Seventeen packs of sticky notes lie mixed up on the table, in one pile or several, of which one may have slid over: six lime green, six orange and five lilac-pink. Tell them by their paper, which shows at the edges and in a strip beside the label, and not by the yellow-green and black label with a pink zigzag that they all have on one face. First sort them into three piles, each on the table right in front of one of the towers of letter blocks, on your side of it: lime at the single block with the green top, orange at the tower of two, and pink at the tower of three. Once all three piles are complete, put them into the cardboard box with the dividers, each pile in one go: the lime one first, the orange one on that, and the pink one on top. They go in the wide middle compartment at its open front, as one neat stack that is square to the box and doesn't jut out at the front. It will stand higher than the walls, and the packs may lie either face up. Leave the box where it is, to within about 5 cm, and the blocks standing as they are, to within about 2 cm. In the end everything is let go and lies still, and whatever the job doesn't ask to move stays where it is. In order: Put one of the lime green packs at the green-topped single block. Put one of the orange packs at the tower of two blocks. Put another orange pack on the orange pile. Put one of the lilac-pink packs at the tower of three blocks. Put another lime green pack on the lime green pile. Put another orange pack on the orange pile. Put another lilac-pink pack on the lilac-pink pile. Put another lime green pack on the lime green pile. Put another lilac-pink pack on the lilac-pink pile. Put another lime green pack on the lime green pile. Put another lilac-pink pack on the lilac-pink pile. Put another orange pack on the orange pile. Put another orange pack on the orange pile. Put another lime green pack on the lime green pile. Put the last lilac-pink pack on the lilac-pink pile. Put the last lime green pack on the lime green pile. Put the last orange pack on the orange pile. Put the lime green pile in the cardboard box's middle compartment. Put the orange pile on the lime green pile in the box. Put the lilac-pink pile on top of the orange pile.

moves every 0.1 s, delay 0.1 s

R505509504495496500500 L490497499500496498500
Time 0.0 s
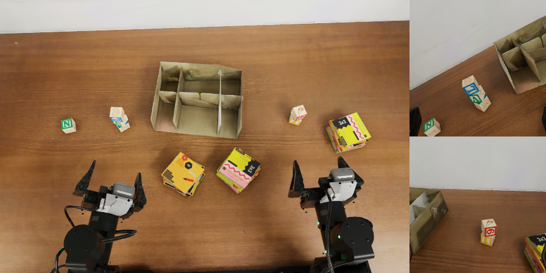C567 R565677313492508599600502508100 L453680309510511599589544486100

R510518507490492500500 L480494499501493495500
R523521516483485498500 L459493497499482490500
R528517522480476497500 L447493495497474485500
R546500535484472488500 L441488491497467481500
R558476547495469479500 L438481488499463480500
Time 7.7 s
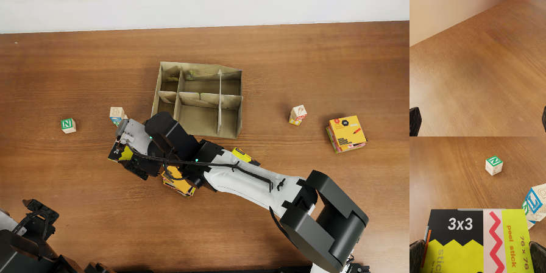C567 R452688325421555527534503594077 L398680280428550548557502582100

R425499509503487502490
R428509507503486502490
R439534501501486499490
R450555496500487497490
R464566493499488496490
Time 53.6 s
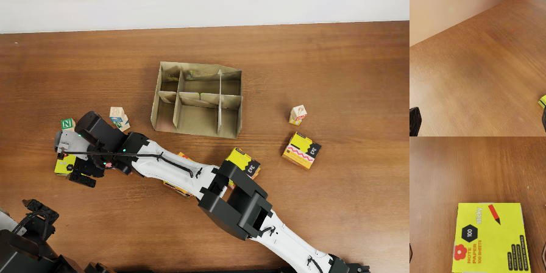C567 R420697321420559506511504599100 L398680280428550548557502582100

R567449487502509500500
R574472492499516494500
R577481496498521490500
R580487498496526487500
R582491499496528486500
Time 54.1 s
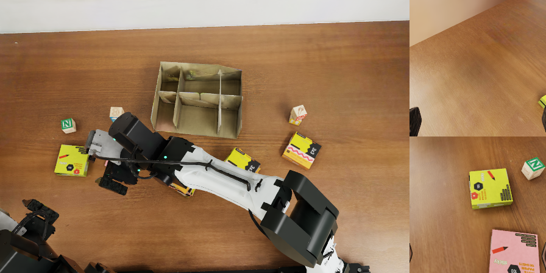C567 R449688315429569515527506596100 L398680280428550548557502582100

R584498499496529485500
R586505499495529483500
R585514497495526483500
R581521496495522483500
R562522496497516488500
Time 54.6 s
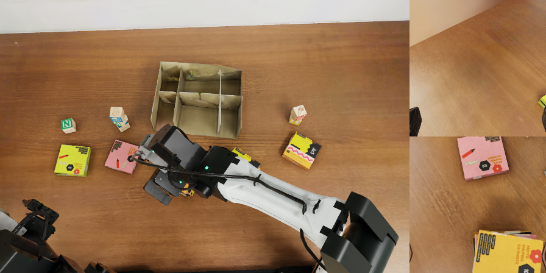C567 R479693312454586524554505584100 L398680280428550548557502582100

R543520498500511493500
R525510499502506497500
R514500500503504499500
R508493502503503501500
R507492502503503502500
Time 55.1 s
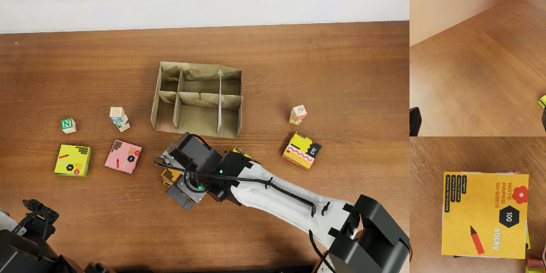C567 R491701310466591524561503579100 L398680280428550548557502582100

R507492502503503502500
R507492501503502502500
R506493501503502501500
R504497501
R503500500
